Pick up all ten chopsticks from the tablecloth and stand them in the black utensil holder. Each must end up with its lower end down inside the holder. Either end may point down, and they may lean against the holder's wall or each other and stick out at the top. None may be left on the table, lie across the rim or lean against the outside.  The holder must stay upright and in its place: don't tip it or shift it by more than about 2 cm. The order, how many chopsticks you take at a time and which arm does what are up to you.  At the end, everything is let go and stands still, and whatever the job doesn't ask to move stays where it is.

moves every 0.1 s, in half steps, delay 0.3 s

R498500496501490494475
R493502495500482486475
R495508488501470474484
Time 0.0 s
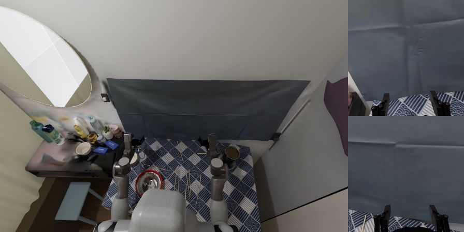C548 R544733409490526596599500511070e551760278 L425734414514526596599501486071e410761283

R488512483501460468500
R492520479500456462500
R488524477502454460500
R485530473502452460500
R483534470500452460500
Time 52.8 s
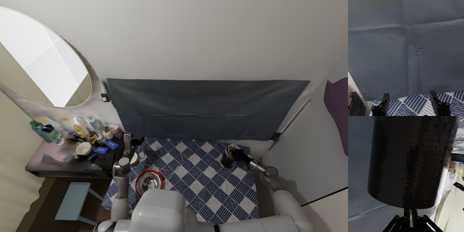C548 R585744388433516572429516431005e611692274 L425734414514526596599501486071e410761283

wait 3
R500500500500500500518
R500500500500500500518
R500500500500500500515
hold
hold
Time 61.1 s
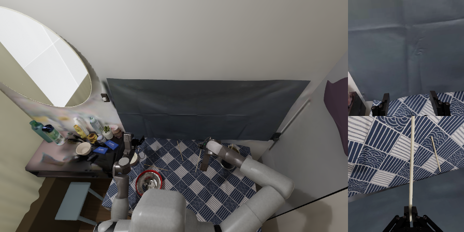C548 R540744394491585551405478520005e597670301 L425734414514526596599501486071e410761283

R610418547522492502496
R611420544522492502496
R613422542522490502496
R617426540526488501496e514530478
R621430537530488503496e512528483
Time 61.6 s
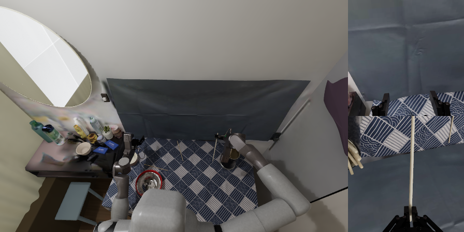C548 R566725405484575565403475505005e605674288 L425734414514526596599501486071e410761283

R602462517533486505496
R587486503534482500496
R543530471532482501496
R510562447530484501496
R485582433528480501496
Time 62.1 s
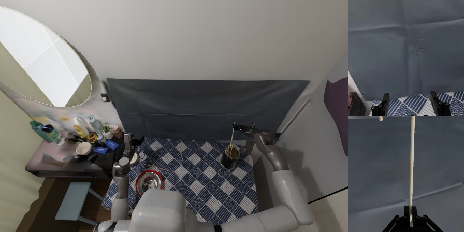C548 R591708413473554580404476484005e608680281 L425734414514526596599501486071e410761283

R485584433526482501496
R489592437524484501496
R491600439522484502496
R495606452514488500496
R500608466506494499496
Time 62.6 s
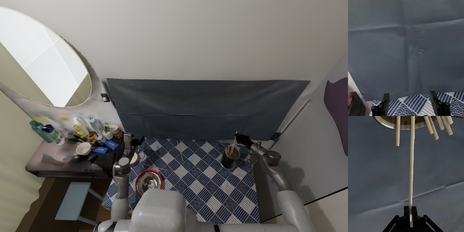C548 R592721401459529587409485462005e611691266 L425734414514526596599501486071e410761283

R500586480
R499570488
R500536496
R500516498
hold
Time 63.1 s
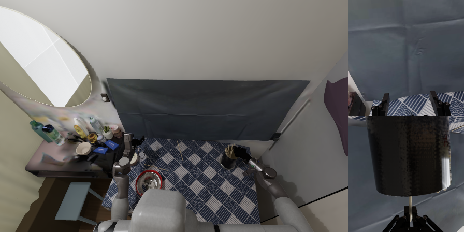C548 R591742392453519586412489454005e611693265 L425734414514526596599501486071e410761283

hold
hold
R500502500500500500518
R500502500500500500518
R500500500500500500514
hold
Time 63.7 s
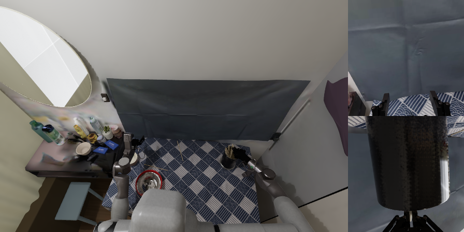C548 R591745392453519586412489454006e611693266 L425734414514526596599501486071e410761283

hold
hold
hold
R500476500
R500452500
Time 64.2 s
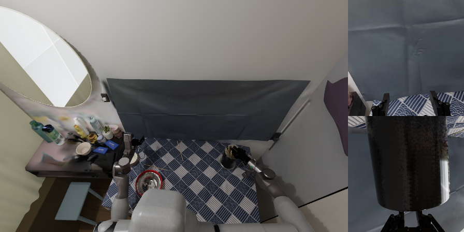C548 R591745392453519586412489454021e611693266 L425734414514526596599501486071e410761283

R456450505483502492500
R414466509464506482500
R377474513464504482500
R365492514468502481500
R356518509466500484500
R358528509468498483500
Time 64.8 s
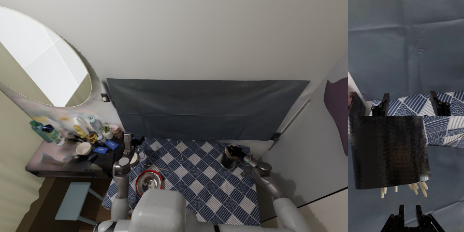C548 R582741393459540582409488461021e611693263 L425734414514526596599501486071e410761283

R364540509470498483500
R366548508470500485500e465484622
R368558506470500485500e451498628
R368566506468500487500
R376574505468500485500
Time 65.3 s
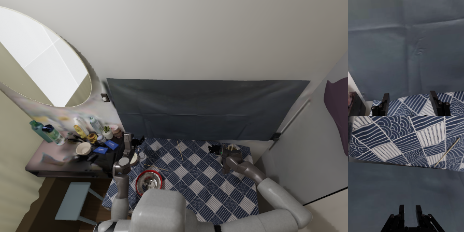C548 R550747396470568567406490468021e607685284 L425734414514526596599501486071e410761283

R382572511470500485500
R392586508468502483500
R400592509466504484500
R418600505468502483500
R436602505470502483500e378556563
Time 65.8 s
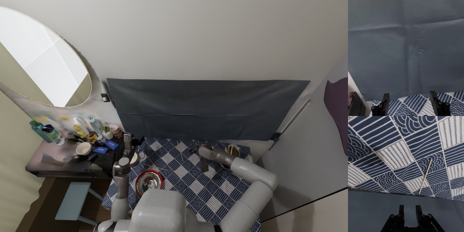C548 R521765398481587546404493473021e589684314 L425734414514526596599501486071e410761283

R462586502476504486500e408554540
R474566499483504494500
R492534501492502497500
R498514500
hold
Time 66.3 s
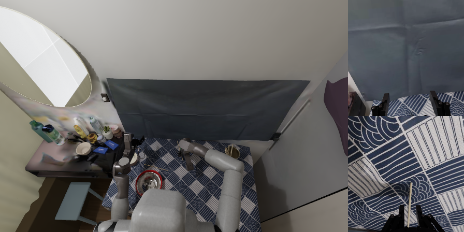C548 R505786399494597523403499477021e562693332 L425734414514526596599501486071e410761283

hold
hold
R500508496
R500512496
R500512496
R500512496
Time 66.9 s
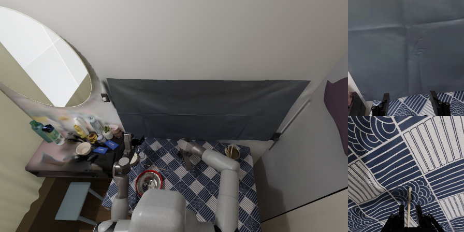C548 R504789399495598520403500478021e559695333 L425734414514526596599501486071e410761283

R500514498
R500514498500498498500
R500512500
R500508500
R502508500
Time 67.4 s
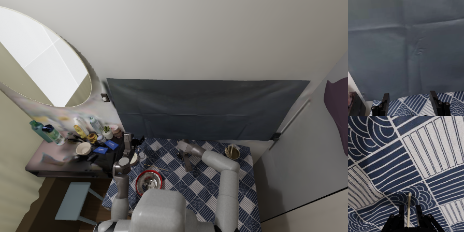C548 R504792398495598520403500477021e559696333 L425734414514526596599501486071e410761283

R502508502
R500508502
R500508500
R500500500
hold
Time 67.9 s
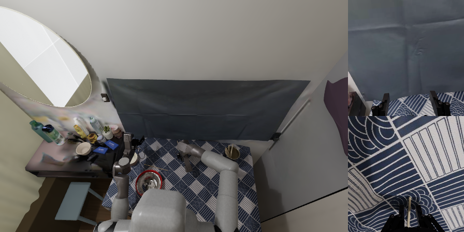C548 R504794398495598520403500477021e558697333 L425734414514526596599501486071e410761283

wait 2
R500504500500500500491
R500508500500500500491
R500510500500500500482
R500510498500500500487
R500508498500500500495
R500508500
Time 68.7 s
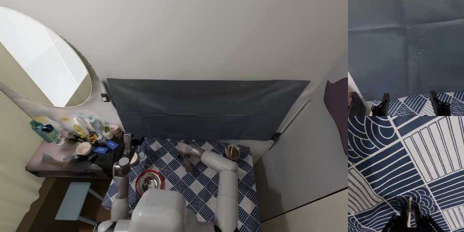C548 R504795398495598520403500477009e558698333 L425734414514526596599501486071e410761283

R502488500
R502470498
R510438499495510511498
R518416502494520521498
R539406506493526525498
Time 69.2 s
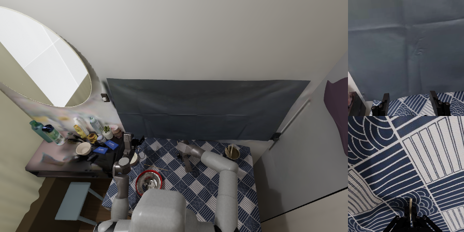C548 R504795397496598520403500477003e559697332 L425734414514526596599501486071e410761283

R544406499491528527498
R531440505498518516498
R513476507502506504498
R498496500
hold
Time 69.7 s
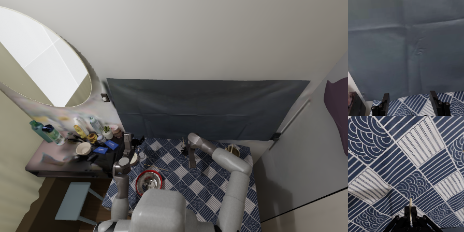C548 R510776396481597514402481496003e571690328 L425734414514526596599501486071e410761283

R498496502
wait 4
R510488497497506508498
R519474492494514515498
R543452487491526525498
R554434482487534534498
R574418478486540538498
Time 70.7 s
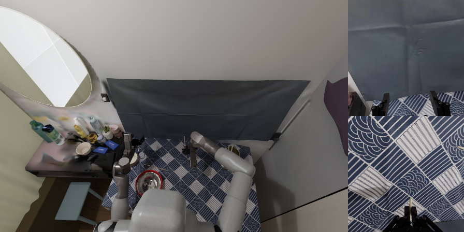C548 R512773396477596514403477500003e575689326 L425734414514526596599501486071e410761283

R579410471486542538498
R585404469488542537498
R585400465488540537498
R587400465488540537498
R587400465488540537498
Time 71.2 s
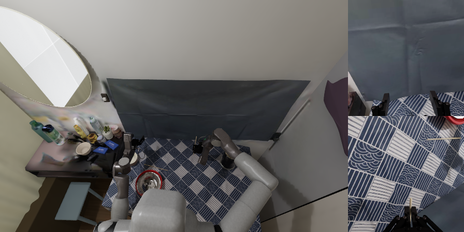C548 R526755389453587513419451533003e593686311 L425734414514526596599501486071e410761283

R589402464486540538498
R589402464486540540498
R587410467488540539498
R585416467486542540498
R581428471486542540498
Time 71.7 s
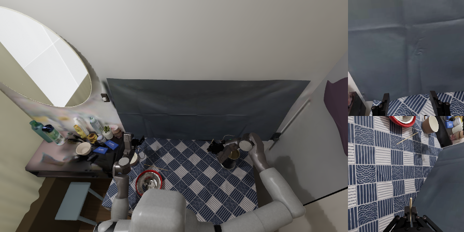C548 R546730379431569523457436564003e607686286 L425734414514526596599501486071e410761283

R578436476486540538498
R567456483486538536498
R557470490488538536498
R546490495487534534498
R538504500489530529498
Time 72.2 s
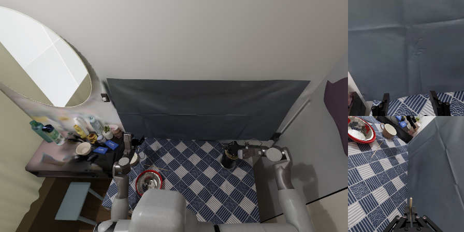C548 R565711372422547542506440579003e611691266 L425734414514526596599501486071e410761283

R534534514489528527498
R535556526489528527498
R538578532487526526498
R544586534487526526498
R542594532486524524498
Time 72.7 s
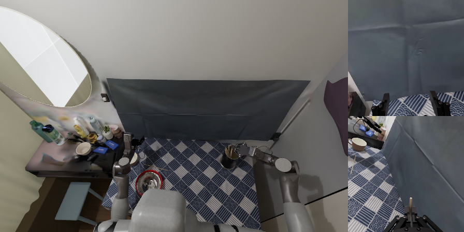C548 R576710374426530560544454577003e611695256 L425734414514526596599501486071e410761283

R539600528486524522498
R530602521488518515498
R524604514491510511497
R513586507494504505498
R508572501
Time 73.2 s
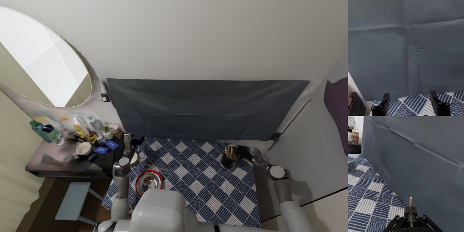C548 R585729383435520573568473568003e611694259 L425734414514526596599501486071e410761283

R504538500
R504518500
R504506500
R504504500
R502504498
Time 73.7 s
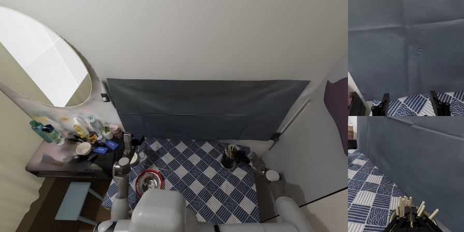C548 R587744384436520574571477567003e611693267 L425734414514526596599501486071e410761283

R502504498
R502504498
hold
hold
hold
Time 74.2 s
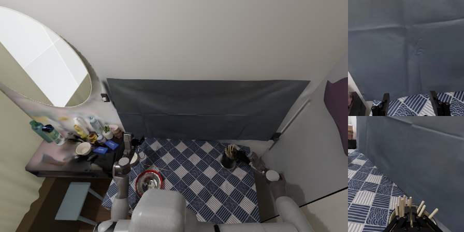C548 R587744384436520575571477567003e611693267 L425734414514526596599501486071e410761283

hold
hold
R500500500500500500519
R500500500500500500519
R500500500500500500515
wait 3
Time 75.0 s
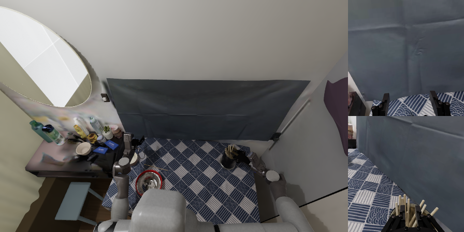C548 R588745384437520575571477567019e611693267 L425734414514526596599501486071e410761283

hold
R500476500
R500452500
R454450501493494489500
R407470496482488478500
R375482495484484480500
R371496494486486481500
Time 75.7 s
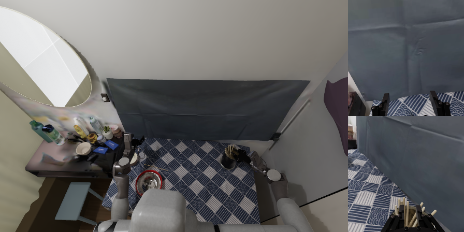C548 R587742384437524574570478567021e611693264 L425734414514526596599501486071e410761283

R366520490484488484500
R364524490486486485500
R368534490486486485500
R370538490486488485500
R370544486486488485500
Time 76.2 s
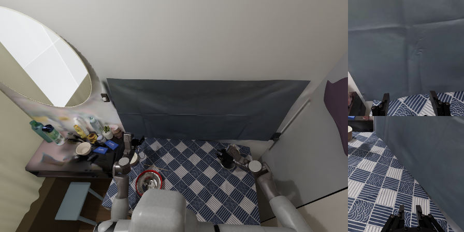C548 R558744382437547562560479577021e611693264 L425734414514526596599501486071e410761283

R370546484484488486500
R370550484484488486500e476510593
R372550486484488486500e466520600
R370556484485488488500
R372556484485488488500
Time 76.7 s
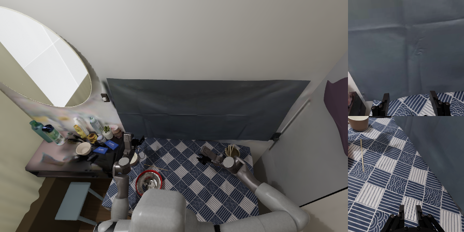C548 R528754380440563550551481584021e609690282 L425734414514526596599501486071e410761283

R376556487484488486500
R378556489484488484500
R378560491484488484500
R378564491482488484500e391542592
R390566492482488482500e386542579
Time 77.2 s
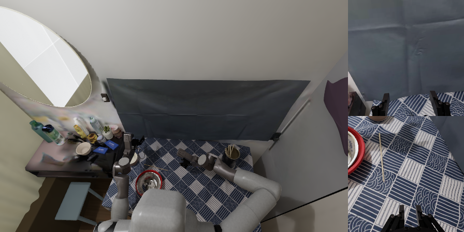C548 R498769377446576536541487590021e595695308 L425734414514526596599501486071e410761283

R398566489480488482500
R429554492482490484500
R453544497484490486500
R480524502491496491500
R492506505
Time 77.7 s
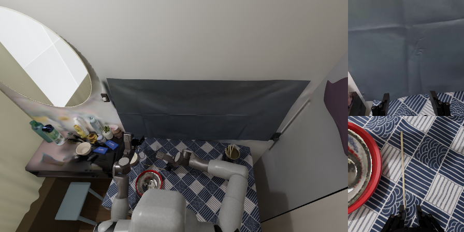C548 R472785375457588517530496595021e570701328 L425734414514526596599501486071e410761283

hold
hold
hold
hold
hold
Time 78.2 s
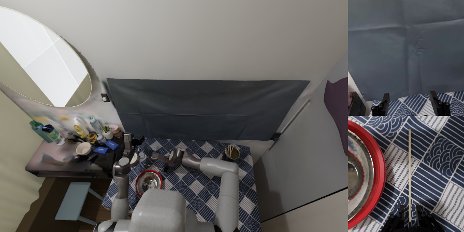C548 R468789374461591511527500596021e561702331 L425734414514526596599501486071e410761283

hold
R500504502
R500510504
R502512502
R502516498
R502516498
R502516496
R502512496
R500512498
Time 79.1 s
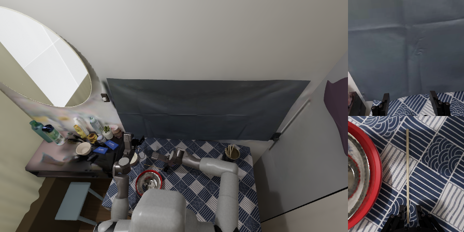C548 R468791375461591512528500596021e560702331 L425734414514526596599501486071e410761283

R500512498
R502512496
R502512496
R502512498
R500512498
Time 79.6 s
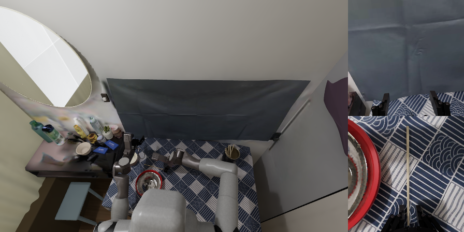C548 R468793375461591512528500596021e560704331 L425734414514526596599501486071e410761283

R500510498
R502512498
R500500500
R500500500
hold
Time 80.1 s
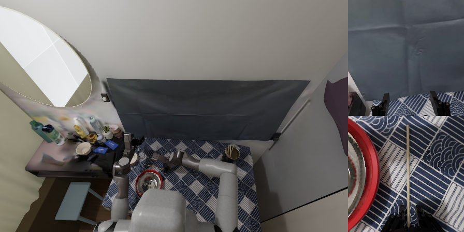C548 R468794375461591512528500596021e559704331 L425734414514526596599501486071e410761283

hold
R500504498500500502491
R500508498500500502491
R502512498500500500482
R502512498500500500487
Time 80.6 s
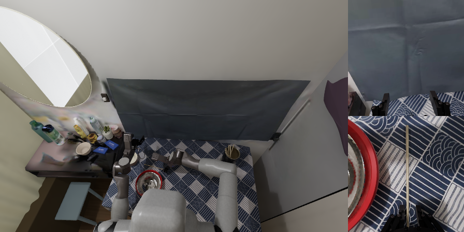C548 R467794376461591512528500596020e559704332 L425734414514526596599501486071e410761283

R502510498500500500495
R502508498
R504490498
R504472498
R512440501505490491498
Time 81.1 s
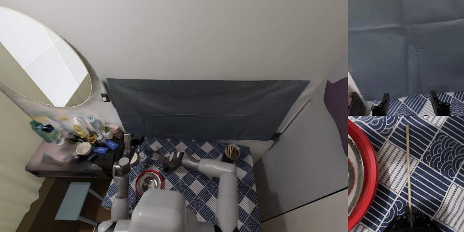C548 R467795376460591512528500596003e559704331 L425734414514526596599501486071e410761283

R519416506512478483498
R531406511518472478498
R541406510518470476498
R529444507510482485498
R511478509506496495498
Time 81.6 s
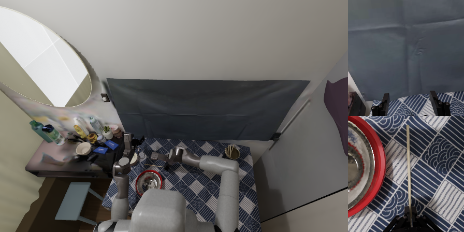C548 R471784375467594512518494598003e560696332 L425734414514526596599501486071e410761283

hold
hold
hold
R520486502505492493498
R541472506509486487498
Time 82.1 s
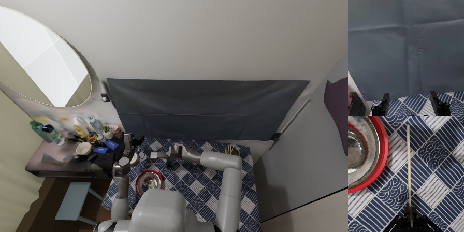C548 R475774377474595515508487599003e561684332 L425734414514526596599501486071e410761283

R572448516512478481498
R593434522516474476498
R610422528518474476498
R614420528516476476498
R620420529516478478498e555442448
R618422528516478478498e558454443
